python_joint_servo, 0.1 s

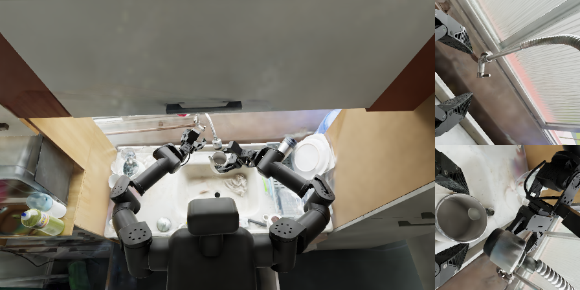R joints -52 -48 64 -103 -49 34 22, 505 -36 300, 31 72 -63, 92 -39 0, 86. L joints -54 31 -65 -83 51 33 19, 677 66 286, 80 -29 -52, -48 -83 -27, 75. Camera -101 -3 1561, 48 -3 -88, -3 -100 1
right.servo_j([-0.909, -0.840, 1.117, -1.796, -0.852, 0.593, 0.384])
right.gripper.move(0.086)
left.servo_j([-0.946, 0.539, -1.130, -1.453, 0.882, 0.580, 0.332])
left.gripper.move(0.075)

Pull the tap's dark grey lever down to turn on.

right.servo_j([-0.928, -0.819, 1.109, -1.766, -0.853, 0.599, 0.392])
right.gripper.move(0.044)
left.servo_j([-0.947, 0.480, -1.118, -1.365, 0.830, 0.565, 0.291])
